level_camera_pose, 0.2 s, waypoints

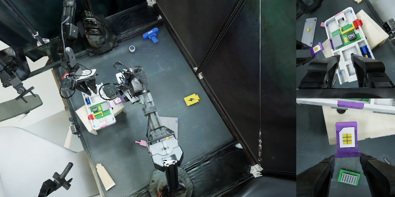R -115 865 278, -34 92 -20, -49 1 87, 33. L -254 834 290, 31 78 -54, -94 34 -5, 22. Camera 1037, 0 95 30, 100 0 0
R471716320466592480451501587033 L436709322531578446406534495022

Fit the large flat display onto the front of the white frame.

R471716320466592480450501587000 L439707323532570436405527481022
